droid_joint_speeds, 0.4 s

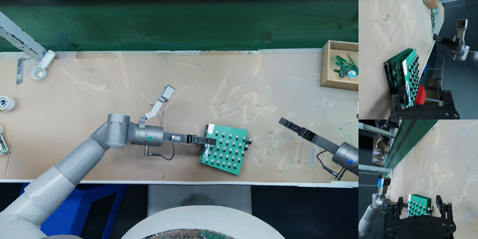R joints -21 98 -43 -111 126 -4 42, 295 -250 105, 58 72 -38, 3 -48 -87, 69. L joints -12 44 49 -100 -105 51 -7, 253 -25 70, -8 -94 -34, -9 -33 94, 61. Camera 162 1 853, 20 7 -98, 0 -100 -7

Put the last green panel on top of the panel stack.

[0.00, 0.00, 0.00, 0.00, 0.00, 0.00, 0.00, 0.00, -0.06, 0.07, 0.07, 0.03, 0.01, -0.03, -0.11, 0.00]
